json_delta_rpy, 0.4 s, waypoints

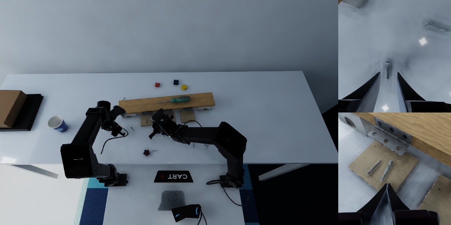R 294 102 21, 55 59 -59, 72 -69 -1, 1. L 246 308 19, 11 -9 -99, -56 -83 1, 21. Camera -145 6 933, 49 1 -87, 1 -100 -1

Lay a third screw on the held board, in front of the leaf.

{"right": {"rotation": {"roll": -0.6, "pitch": 0.5, "yaw": 0.0}}, "left": {"position": {"x": 3.0, "y": 0.2, "z": -8.2}, "rotation": {"roll": 0.1, "pitch": -0.4, "yaw": 0.2}, "grip": 0.25}}
